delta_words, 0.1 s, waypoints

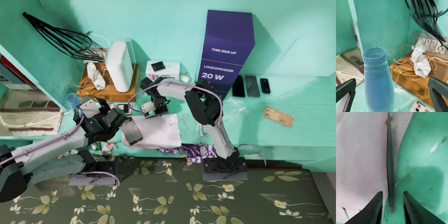R -35 849 449, -1 100 0, -31 0 95, 25. L -340 648 376, -65 10 75, 75 0 66, 89. Camera 875, 1 88 47, 100 -1 0

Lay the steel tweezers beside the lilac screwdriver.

R left 2 down 11 near 4 tipright 1 open 1 L right 0 tipaway 0 open 1
